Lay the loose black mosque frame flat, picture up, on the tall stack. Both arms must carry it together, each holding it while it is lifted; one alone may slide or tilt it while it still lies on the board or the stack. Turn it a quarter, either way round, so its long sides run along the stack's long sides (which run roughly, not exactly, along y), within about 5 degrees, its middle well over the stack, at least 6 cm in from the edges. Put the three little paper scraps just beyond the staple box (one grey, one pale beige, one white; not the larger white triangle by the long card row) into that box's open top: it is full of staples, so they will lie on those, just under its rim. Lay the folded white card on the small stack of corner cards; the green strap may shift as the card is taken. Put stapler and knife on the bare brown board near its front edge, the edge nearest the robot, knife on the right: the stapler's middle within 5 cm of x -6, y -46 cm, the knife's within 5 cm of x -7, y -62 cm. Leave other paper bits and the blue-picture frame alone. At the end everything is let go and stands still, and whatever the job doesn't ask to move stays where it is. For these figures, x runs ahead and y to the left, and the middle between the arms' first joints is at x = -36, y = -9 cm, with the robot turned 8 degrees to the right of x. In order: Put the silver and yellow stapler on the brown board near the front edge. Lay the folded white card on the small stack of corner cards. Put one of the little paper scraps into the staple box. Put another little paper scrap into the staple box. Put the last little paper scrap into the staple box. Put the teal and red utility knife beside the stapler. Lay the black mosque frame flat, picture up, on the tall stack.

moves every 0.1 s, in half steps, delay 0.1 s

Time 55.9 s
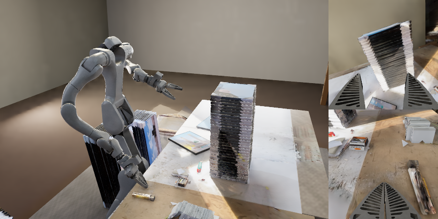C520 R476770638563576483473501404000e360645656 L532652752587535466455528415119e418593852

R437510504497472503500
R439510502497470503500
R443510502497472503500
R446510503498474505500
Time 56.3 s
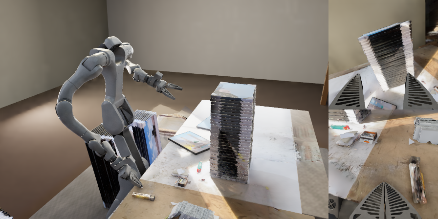C520 R467770638565575495491500400000e356640649 L532652752587535466455528415119e418593852

R457508505500482504500
R466506506499488503500
R478500508499494503500
R486492509
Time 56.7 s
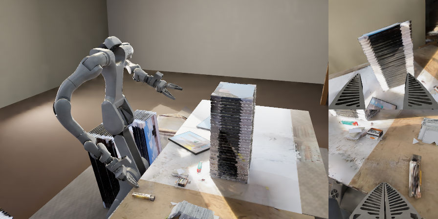C520 R462770638565576501502499400000e354636645 L532652752587535466455528415119e418593852

R486480509501498502530
R481472505501500502530
R471472509499500503540
R468474512500498504524
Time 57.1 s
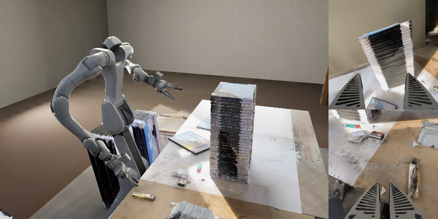C520 R461765639565576501503499400031e352632643 L532652752587535466455528415119e418593852

R474490510501498504512
R481502505e489494506
R488504502e493500509
R487506505
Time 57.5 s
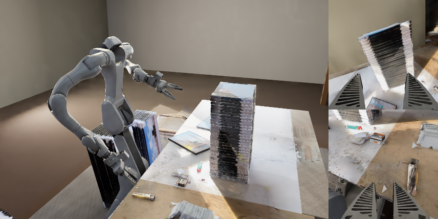C520 R459761640565576502503500400048e349629641 L532652752587535466455528415119e418593852

R489506504
R491506503
R493504503
R494504502
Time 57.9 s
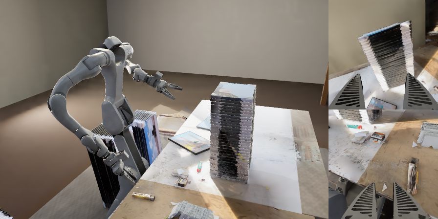C520 R458762640565576502503500400048e349629642 L532652752587535466455528415119e418593852

R496502501
hold
hold
hold
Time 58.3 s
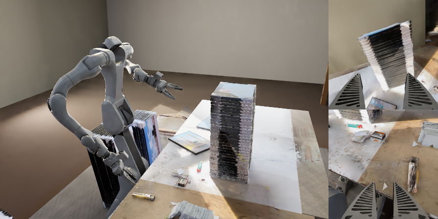C520 R458762641564577502503500400048e349629643 L532652752587535466455528415119e418593852

hold
R498504501507510497500
R496508501517520494500
R496508501532540488500
R494508500542554482500
R490510502548560480500
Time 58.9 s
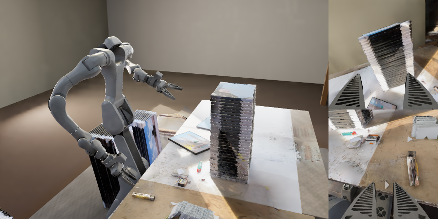C520 R456764641569572502485517403048e348632649 L532652752587535466455528415119e418593852

R491510499549560482500
R492510501549560482500
R494510500548562480500
R494510500548562480500
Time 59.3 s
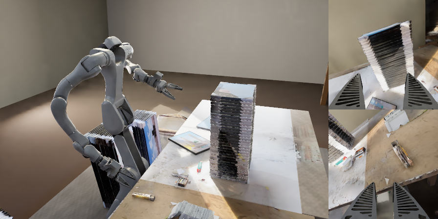C520 R454766643577564495453552429048e348638665 L532652752587535466455528415119e418593852

R497508499548562480500
R496510501550560479500
R497510503550560479500
R496512501549558482500
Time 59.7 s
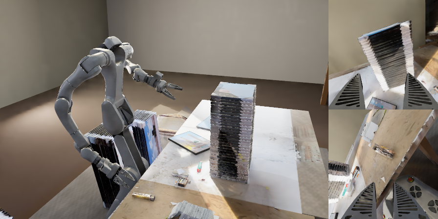C520 R452768643580556481441577476048e352642680 L532652752587535466455528415119e418593852

R497512503549558482500
R512524498531538486513
R528536496514518493513
R534532483505508496515
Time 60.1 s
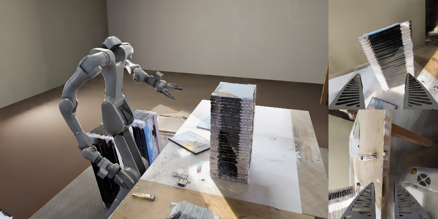C520 R451773644578555471447583516056e359645688 L532652752587535466455528415119e418593852

R534526481501504497509
R520520486502502499505
R512514493
R507512495
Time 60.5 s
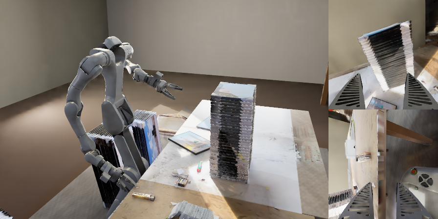C520 R455778642578555471448583519067e366650687 L532652752587535466455528415119e418593852

R507510495
R506508500
R504508500
R493506505
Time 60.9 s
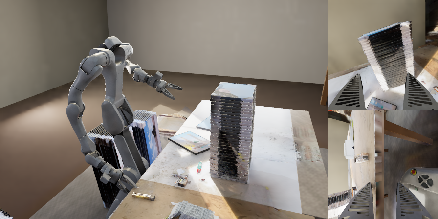C520 R455780641578555470449584518068e369651686 L532652752587535466455528415119e418593852

R482504509
R478504510
R476504511
R486500507
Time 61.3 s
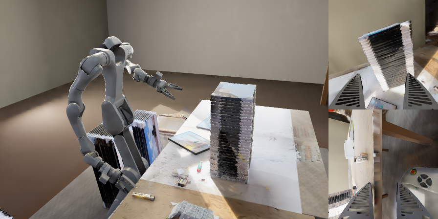C520 R452780642579554470449584518069e369651686 L532652752587535466455528415119e418593852

R493498505
R497492503
R500486500
R501480497497502493467
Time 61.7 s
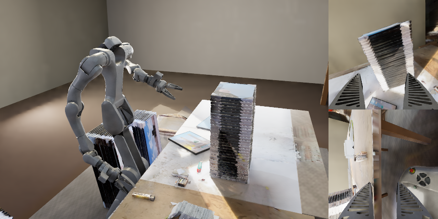C520 R451779644579555471449584519069e367650687 L532652752587535466455528415119e418593852

R504474494493502488467
R509474495493502486485
R515472494494502483500
R512484498497500491500
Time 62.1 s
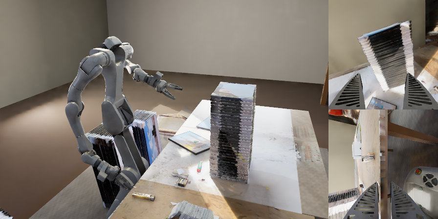C520 R451773643583546468457589516033e367650688 L532652752587535466455528415119e418593852

R511496500
R509498501
R507500502
R507500502
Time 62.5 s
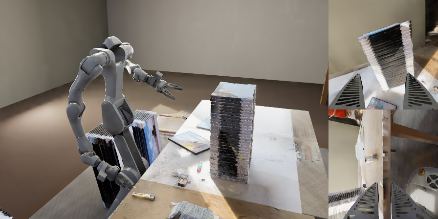C520 R452772643584544467459590516034e369651688 L532652752587535466455528415119e418593852

R507500502
R504498500
hold
hold
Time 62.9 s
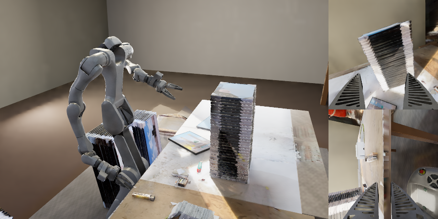C520 R453772643584544468459590515034e369651688 L532652752587535466455528415119e418593852

hold
hold
R504500500
R508498499
R506500500
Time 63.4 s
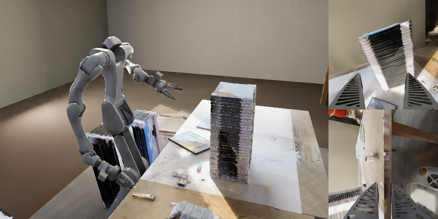C520 R453772643584544468459590515034e369651687 L532652752587535466455528415119e418593852

R504500499
R501500497500500500466
R502500499500500500466
R502500499500500500485
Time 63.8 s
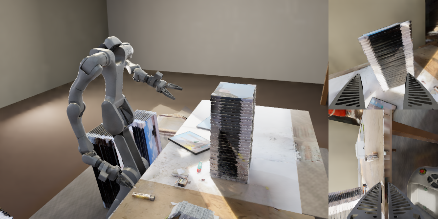C520 R454772643584544468459590516007e369651687 L532652752587535466455528415119e418593852

hold
hold
hold
R500486500
R498474501
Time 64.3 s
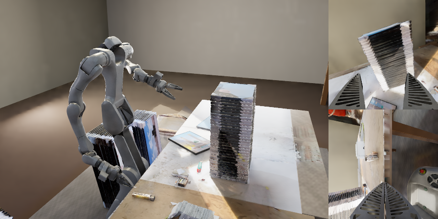C520 R455771643584544468459590516000e368650688 L532652752587535466455528415119e418593852

R494452502499500503500
R499434503500500506500
R534450506502496512500
R566476510503492518500
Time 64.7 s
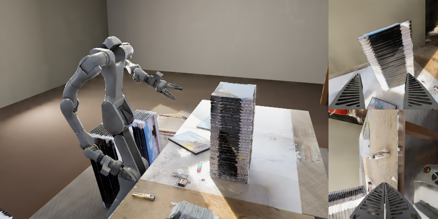C520 R459762645583546470456589516000e358644690 L532652752587535466455528415119e418593852

R600484510503488520500
R618486514504488522500
R632482511503488520500
R638480510503488520500
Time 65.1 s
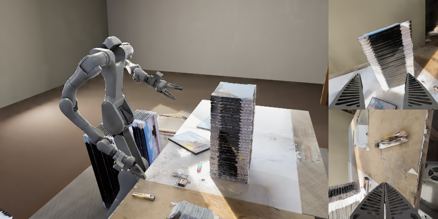C520 R477761648576561478441579515000e359645688 L532652752587535466455528415119e418593852

R639480508503486520500
R642476509505486519500
R645476510505486519500
R647476511503486518500
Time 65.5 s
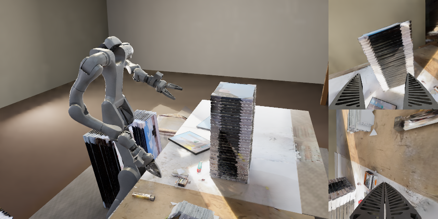C520 R502759652566575488426567511000e374653683 L532652752587535466455528415119e418593852

R636480509504488518500e639530482
R625482509504490516500e639518484
R598500504502494510500
R575516500502496506500
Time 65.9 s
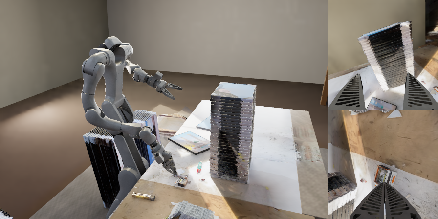C520 R526758654556583495417556507000e398658679 L532652752587535466455528415119e418593852

R540528500
R522524502
R507514506
R502504506
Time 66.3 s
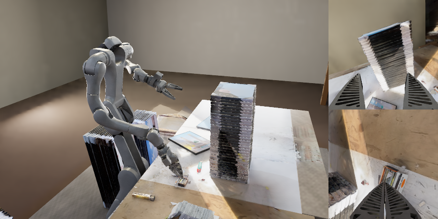C520 R533762654554584495416554506000e410658677 L532652752587535466455528415119e418593852

R502500506
R502502506
R500502506
R500500504
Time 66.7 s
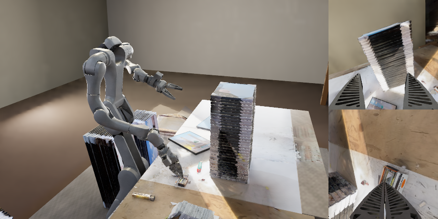C520 R534762654554584496416554506000e410658677 L532652752587535466455528415119e418593852

hold
hold
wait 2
R494490500499500498514
R489478500499500498508
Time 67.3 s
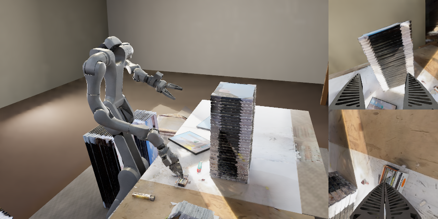C520 R534762654554584496416555506001e409658677 L532652752587535466455528415119e418593852

R455478493499504498513
R429480486499506496507
R394500478498512494513
R375512474497514493510
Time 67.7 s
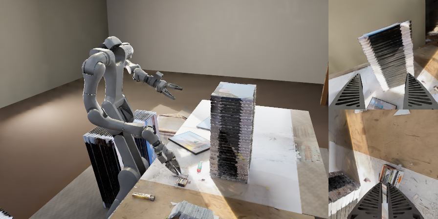C520 R526756654558581494419558507015e398658679 L532652752587535466455528415119e418593852

R360518473497514493514
R357518472497516493510
R356518475497516493514
R356516475497516493510
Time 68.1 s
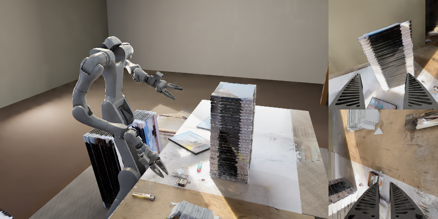C520 R503757649564576487425565514031e375653683 L532652752587535466455528415119e418593852

R354516475497514493514
R356516475497514493511
R356516475497516493515
R356518475497516493510
